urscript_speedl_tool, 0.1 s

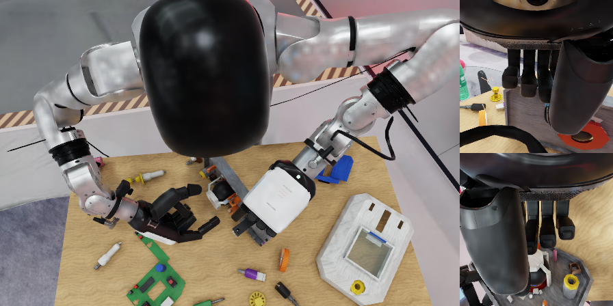R -52 627 144, 90 -14 42, 39 71 -59, 73, tips 9 64 197, -10 195 197, -14 78 131, -32 80 122, -51 87 115. L 46 589 135, -37 85 36, 74 4 67, 6, tips -59 -113 197, -69 -155 184, -50 -79 119, -66 -79 108, -83 -84 96. Camera 895, 0 92 40, 100 0 0

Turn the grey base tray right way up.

speedl(in_tool([-0.019, 0.007, 0.017, 0.00, 0.00, 0.00]), a=5) # right
rq_move(88) # right
set_thumb([0.000, 0.000, 0.000]) # right
set_index([0.000, 0.000, 0.000]) # right
set_middle([0.000, 0.000, 0.000]) # right
set_ring([0.000, 0.000, 0.000]) # right
set_little([0.000, 0.000, 0.000]) # right
speedl(in_tool([0.000, 0.000, 0.000, 0.00, 0.00, 0.00]), a=5) # left
rq_move(255) # left
set_thumb([0.000, 0.000, 0.000]) # left
set_index([0.000, 0.000, 0.000]) # left
set_middle([0.000, 0.000, 0.000]) # left
set_ring([0.000, 0.000, 0.000]) # left
set_little([0.000, 0.000, 0.000]) # left
